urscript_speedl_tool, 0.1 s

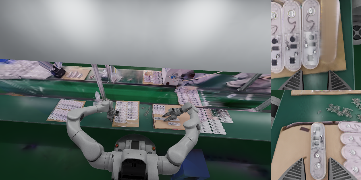R 355 1204 602, -58 82 2, 4 1 100, 48. L -245 1223 590, 0 100 0, -17 0 -99, 49. Camera 1255, 1 76 65, 100 -2 0

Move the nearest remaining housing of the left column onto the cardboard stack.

speedl(in_tool([0.065, 0.018, -0.035, -0.04, 0.07, -0.01]), a=5) # right
rq_move(135) # right
speedl(in_tool([-0.001, 0.004, 0.000, 0.00, 0.00, 0.00]), a=5) # left
rq_move(153) # left
